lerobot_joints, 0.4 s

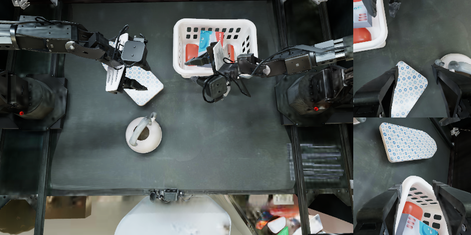R joints -3 -13 52 53 -12 -102, 54 -64 156, 19 83 -53, 65 29 70, 43. L joints 9 -13 31 -19 35 28, 19 68 187, -11 -62 -78, -99 16 1, 51. Camera -225 -19 806, 20 0 -98, -1 -100 0
{"right_j1.pos": -2.9, "right_j2.pos": -13.2, "right_j3.pos": 51.7, "right_j4.pos": 53.4, "right_j5.pos": -11.9, "right_j6.pos": -102.1, "right_grip.pos": 68, "left_j1.pos": 8.5, "left_j2.pos": -12.7, "left_j3.pos": 31.3, "left_j4.pos": -18.7, "left_j5.pos": 35.4, "left_j6.pos": 28.2, "left_grip.pos": 82}

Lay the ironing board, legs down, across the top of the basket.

{"right_j1.pos": 12.3, "right_j2.pos": 12.4, "right_j3.pos": 44.0, "right_j4.pos": 62.1, "right_j5.pos": -39.1, "right_j6.pos": -120.4, "right_grip.pos": 66, "left_j1.pos": -9.8, "left_j2.pos": -26.0, "left_j3.pos": 42.1, "left_j4.pos": -1.0, "left_j5.pos": 34.8, "left_j6.pos": 1.1, "left_grip.pos": 80}
